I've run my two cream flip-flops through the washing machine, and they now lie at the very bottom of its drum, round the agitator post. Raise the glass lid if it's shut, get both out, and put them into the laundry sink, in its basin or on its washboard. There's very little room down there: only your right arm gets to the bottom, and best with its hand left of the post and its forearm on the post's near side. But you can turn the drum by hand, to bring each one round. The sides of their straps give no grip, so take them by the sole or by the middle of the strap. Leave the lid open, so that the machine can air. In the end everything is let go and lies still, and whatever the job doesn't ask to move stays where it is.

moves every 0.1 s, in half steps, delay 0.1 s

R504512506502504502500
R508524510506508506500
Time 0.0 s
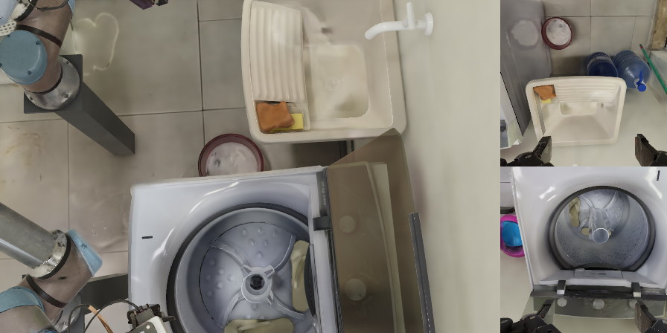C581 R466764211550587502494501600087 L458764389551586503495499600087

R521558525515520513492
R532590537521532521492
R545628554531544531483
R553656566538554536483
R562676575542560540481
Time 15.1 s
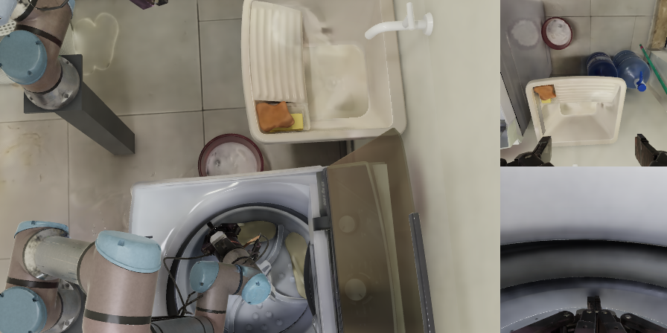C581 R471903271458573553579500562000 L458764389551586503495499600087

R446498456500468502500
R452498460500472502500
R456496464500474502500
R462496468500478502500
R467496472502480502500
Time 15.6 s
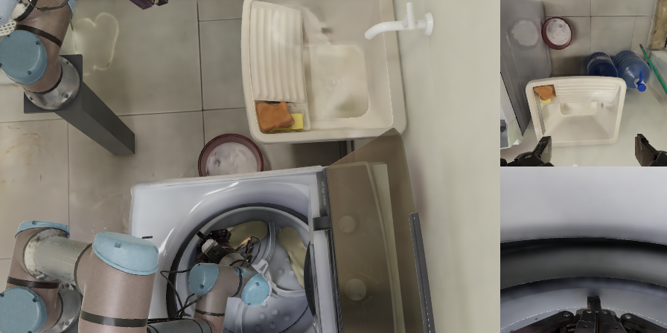C581 R464903264450574546568500574000 L458764389551586503495499600087

R471498477502484502500
R477498483502488502500
R479498487500490502500
R481498489500492502500
R491498488500494502500
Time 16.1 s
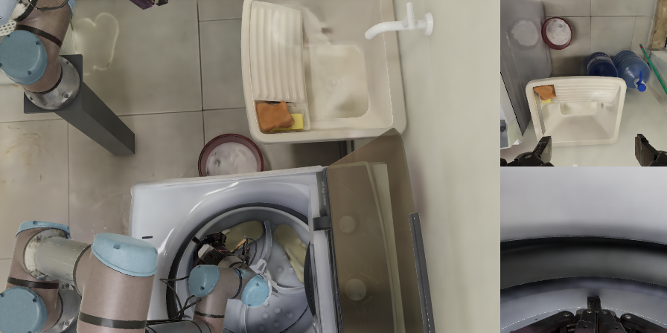C581 R461903261446573542561500579000 L458764389551586503495499600087

R501498488
R519498479
R537498472
R537500474
R527500481
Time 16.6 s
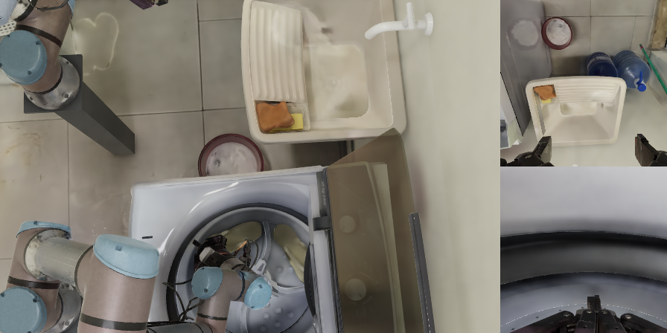C581 R462903258445573541560500580000 L458764389551586503495499600087

R516500489
R508500494
hold
hold
hold
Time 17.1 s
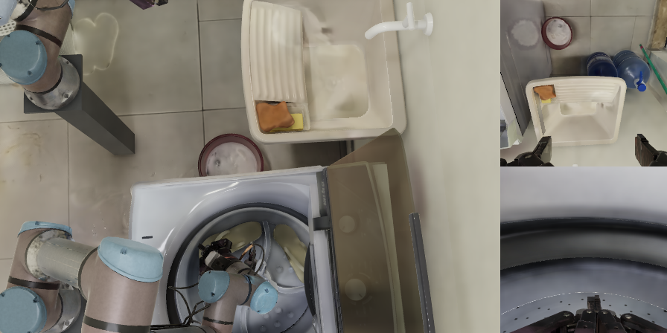C581 R465903256445573541560500580000 L458764389551586503495499600087

R496500502
R496500502
R496500502
R496500502
hold
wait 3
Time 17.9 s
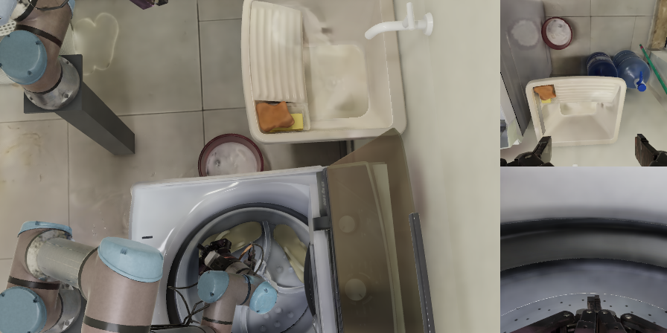C581 R465903256445573541560500580000 L458764389551586503495499600087

hold
R516500503498504496514
R530502509496508492500
R567504519491518480511
R599506529489526470511
R630508538486534463510
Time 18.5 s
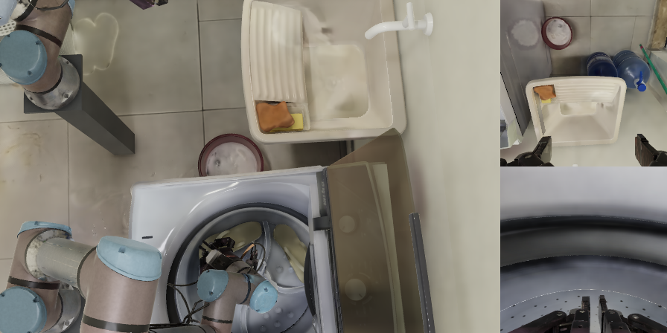C581 R467903257447574541561500579012 L458764389551586503495499600087

R650508547486542459508
R659510551488546457522
R665512554490548456522
R651538551490548460517
R636564548490548464516
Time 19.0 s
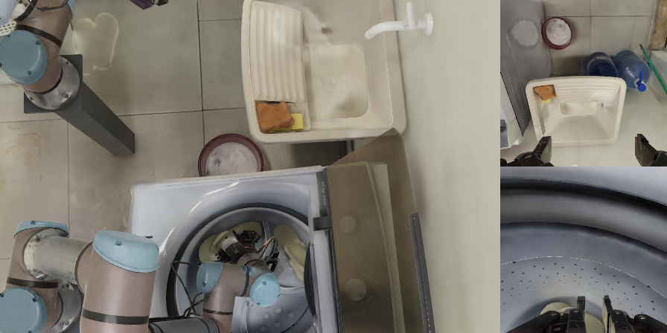C581 R490905264475587543577490564027 L458764389551586503495499600087

R612598539491544470506
R593626530489540474500
R587640520489534472500
R589648510487530471500
R596648504486524463500
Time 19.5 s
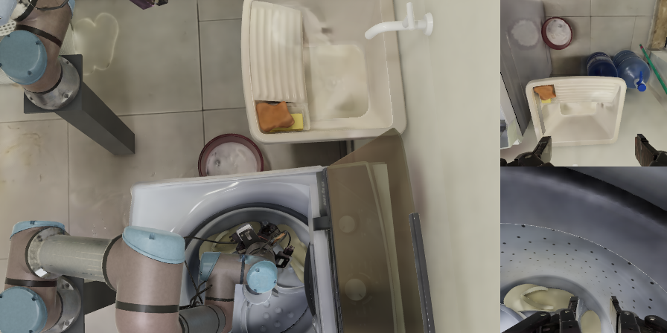C581 R507919270499591541586480546038 L458764389551586503495499600087

R604644499486520457500
R604646499486516451500
R602646499484512447500
R586654500483506441500
R570660501481500437500
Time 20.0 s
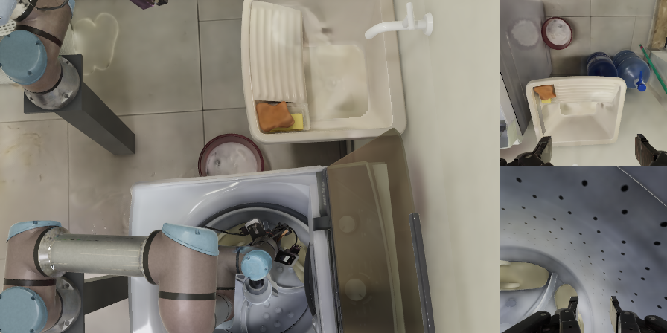C581 R523941270524591533584463540038 L458764389551586503495499600087

R540666496475490441500
R512668491468484447500
R499660484460476456500
R495652478454470462500
R489634480453456474500
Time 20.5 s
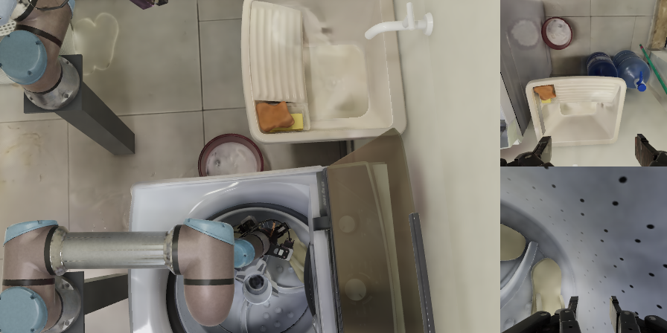C581 R529965269549584523568447550038 L458764389551586503495499600087

R483618485451444486500
R462604492450426502500
R442594499451414514500
R416584504451404526500
R398578507456398534500
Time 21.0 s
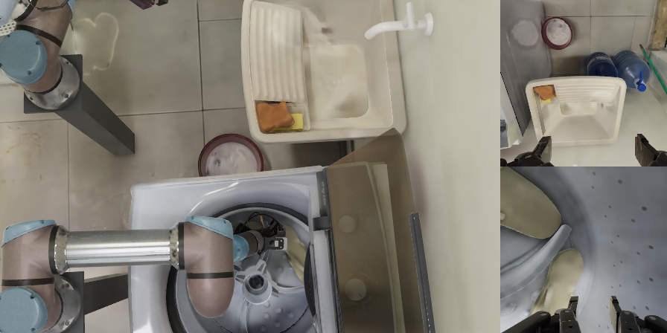C581 R525982268547586517544460580038 L458764389551586503495499600087

R380572498460396544500
R365564488462396550500
R353558473467400556500
R342552459471402561500
R335540450477408563500
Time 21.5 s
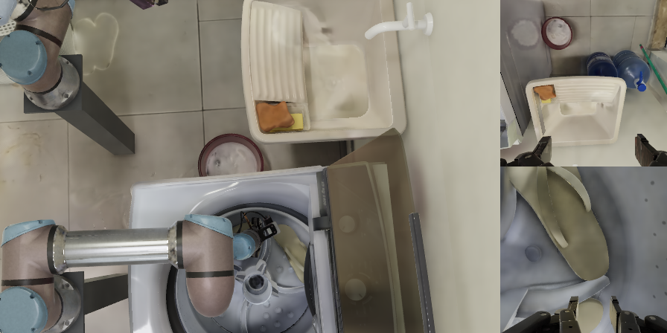C581 R507993267517597515501485599038 L458764389551586503495499600087

R333530442481412565500
R349516445489424561500
R365506446492436554500
R390500455496448546500
R408496462498458538500
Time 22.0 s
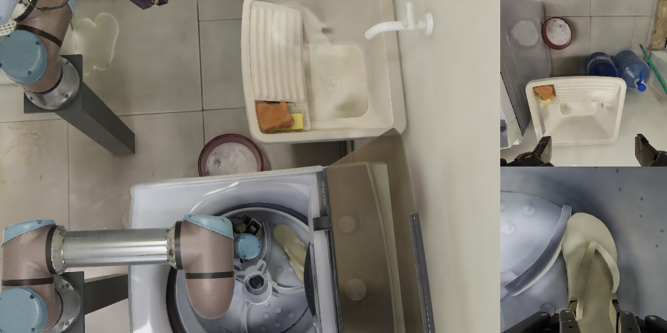C581 R484998260481598505462488592038 L458764389551586503495499600087

R437496473499472526500
R459496482499482516500
R477498489500490508500
R490498492500496504500
R496500494
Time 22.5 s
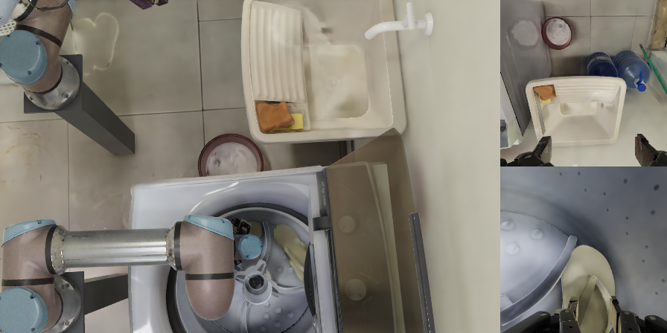C581 R475997256468595501451483586038 L458764389551586503495499600087

R498500496
hold
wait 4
R492508498498500502500
R484516497498498504500
R466534494496496510500
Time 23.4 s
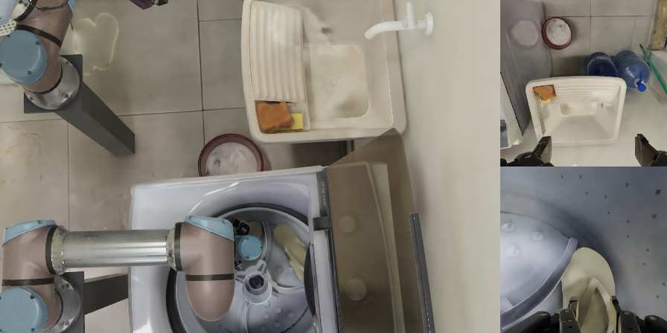C581 R474997255467594501451483585038 L458764389551586503495499600087

R452550492497494512500
R448560492497494514500
R448566494497494512500
R460566498496496510500
R470564501498498506500
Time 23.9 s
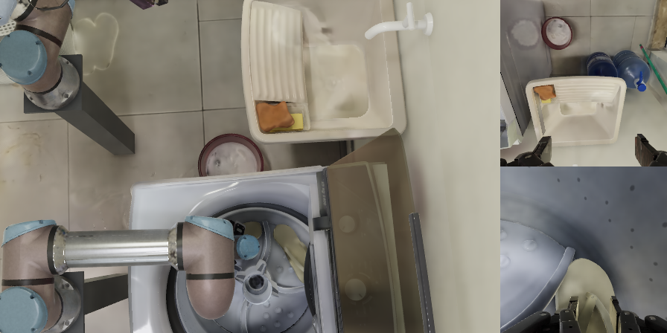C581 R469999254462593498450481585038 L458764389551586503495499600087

R480556503
R488550503
R492540502
R496534502
R498524502500500500482
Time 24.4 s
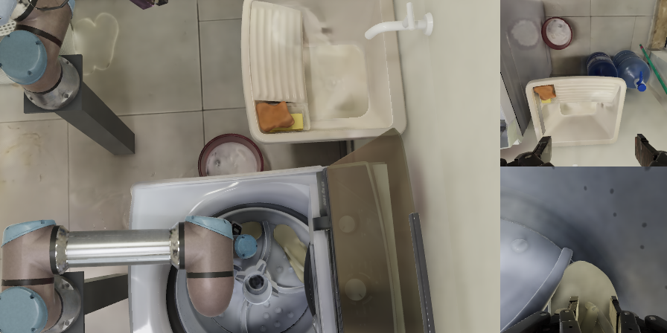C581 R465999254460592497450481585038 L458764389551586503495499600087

R498516502500500500482
R498512502500500500470
R498508502500498500470
R498508502500498500475
R498508502500498500480
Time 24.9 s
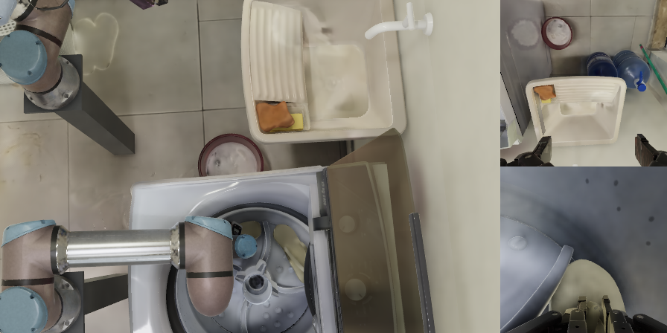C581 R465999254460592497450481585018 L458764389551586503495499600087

R498508502500500500483
R498506502500500500484
R502492500500500500484
R504478498498500498490
R510458494
R516440489496500496490
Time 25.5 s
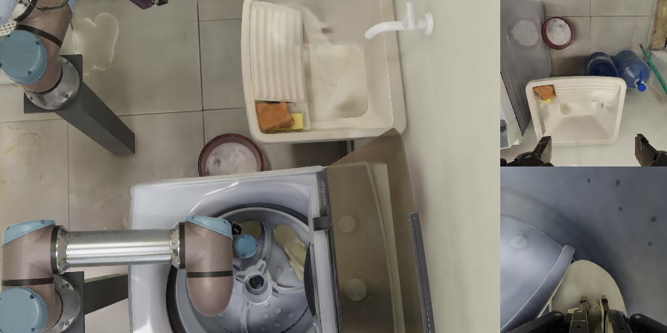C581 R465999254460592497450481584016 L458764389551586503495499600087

R520438489496500496490
R518442489496500496490
R514458491
R510472494
R506484496
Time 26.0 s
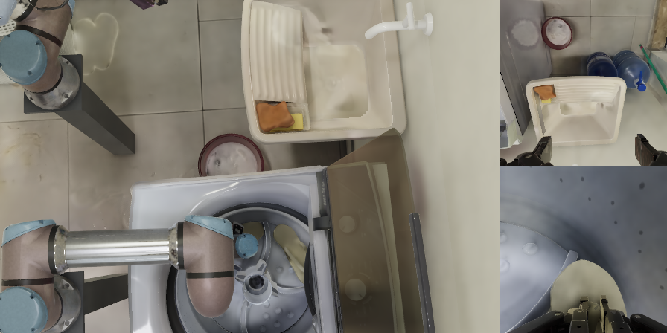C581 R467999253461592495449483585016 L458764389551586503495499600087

R504490498
R502494500
hold
hold
hold
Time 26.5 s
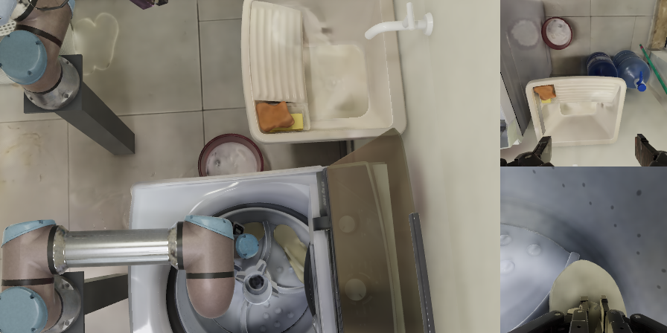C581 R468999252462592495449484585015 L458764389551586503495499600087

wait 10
R516500505498510494490
R533502513497520486490
R565500527497538474490
R592496538498554462490
R620488551500572452490
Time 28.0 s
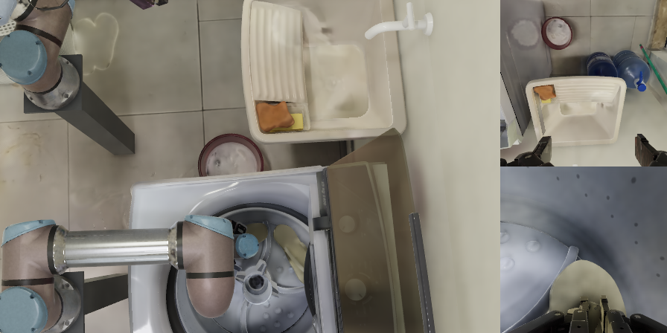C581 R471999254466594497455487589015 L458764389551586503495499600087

R639480558504584446490
R649468559509594444490
R655460559513600443490
R655450551519604445490
R652442543523604445490
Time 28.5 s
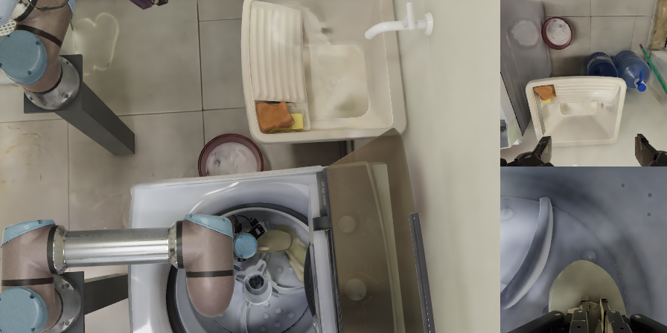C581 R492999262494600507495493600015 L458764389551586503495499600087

R649434527526606447490
R645430515528606447490
R640420496530604447490
R635412480529604445490
R625394466523588443490
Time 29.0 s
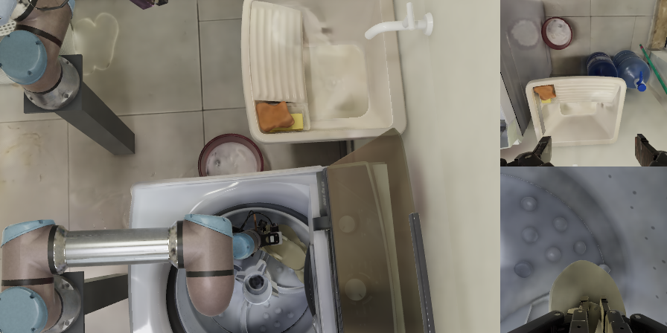C581 R514992266529595513543475587015 L458764389551586503495499600087

R614380457517574441490
R588364462512552457490
R563352471511534473490
R539338484510518502490
R524330493511506524490
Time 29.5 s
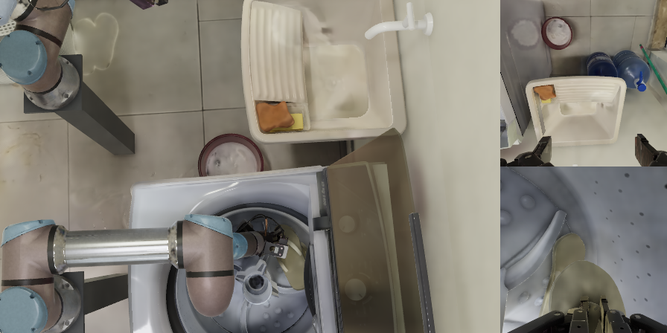C581 R529975261554584507562455564015 L458764389551586503495499600087

R492338504512494545490
R463344514513482559490
R425358525511470566490
R397370533509458566490
R377380534507448560490
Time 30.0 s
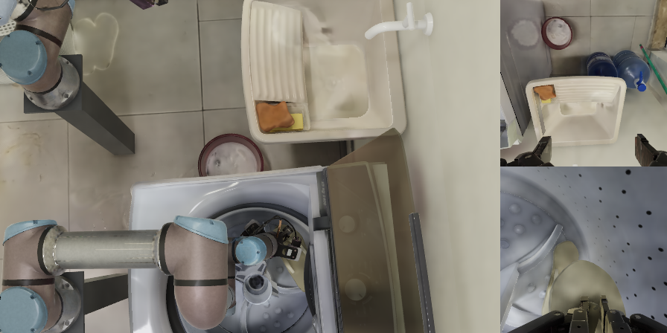C581 R528952263534593514568466565015 L458764389551586503495499600087

R365386532504442554490
R359388523504434546490
R356388513504428542490
R356388501504420538490
R357386489504414534490
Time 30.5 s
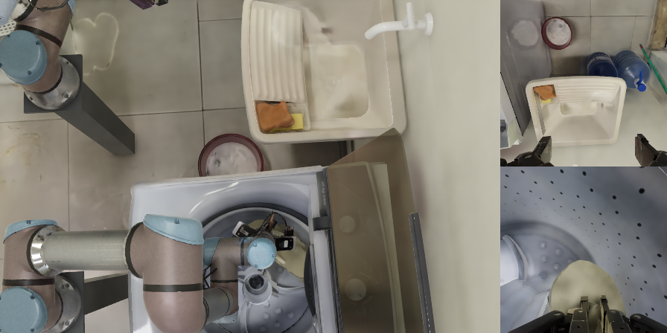C581 R508935267501598521551482584015 L458764389551586503495499600087

R371378472505412530490
R382372459505410526490
R397364447505416522490
R407358438505422520490
R421348436507430518490
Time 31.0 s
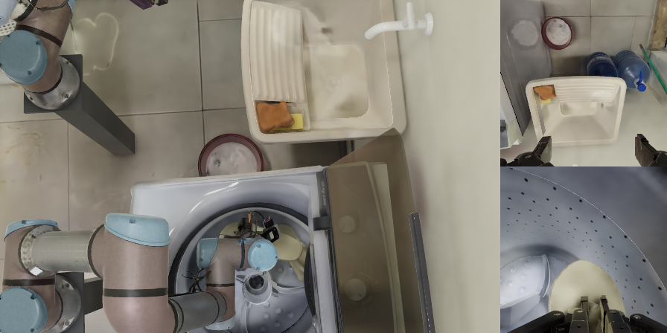C581 R490917263477596517512485598015 L458764389551586503495499600087

R429340433507436518490
R447320438507442514490
R461302444508448508490
R477290469512456503490
R490280492514462499490
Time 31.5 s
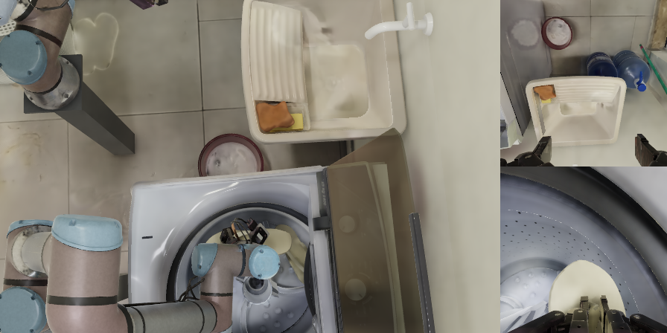C581 R480892254464593511480481596015 L458764389551586503495499600087

R506284536520470495490
R515292569524476491490
R523310613526484491490
R527328641528490491490
R528352669528496495490
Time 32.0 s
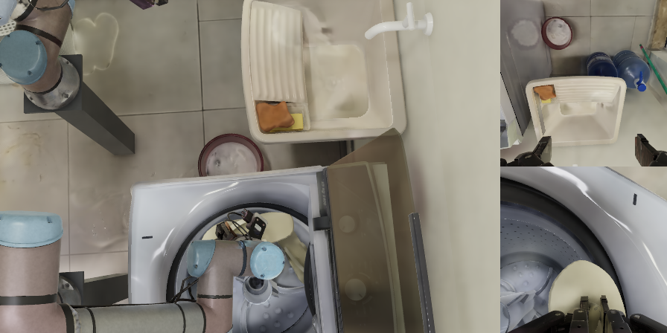C581 R481861260464592515466472590015 L458764389551586503495499600087

R527374687526502499490
R525402703522510505490
R524424713519516511490
R522454721515522517490
R522474725511528522490
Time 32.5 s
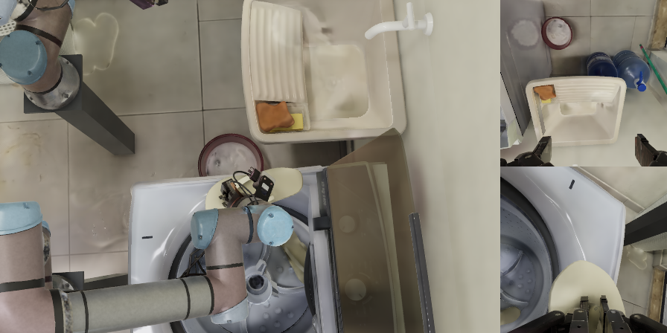C581 R485843289465589527468461586015 L458764389551586503495499600087

R526490727507532524490
R531500729503534524490
R537506729501536524490
R541508728499536522490
R545510728499538522490
